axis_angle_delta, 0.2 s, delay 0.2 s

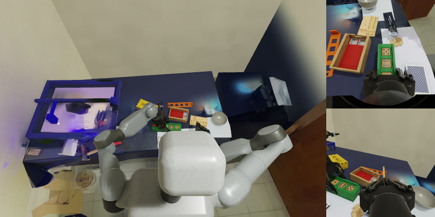R 494 -207 154, 91 12 -38, 21 -96 19, 4. L 511 -23 21, -3 -50 -87, -100 6 0, 54. Camera -87 24 1347, 50 0 -86, -1 -100 -1

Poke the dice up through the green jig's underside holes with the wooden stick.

right position: 0.0 0.1 0.0; rotation: -0.31 -0.14 0.94 0.2; gripper: 0.0
left position: 0.1 0.2 6.6; rotation: -0.50 0.74 0.46 3.1; gripper: 1.3
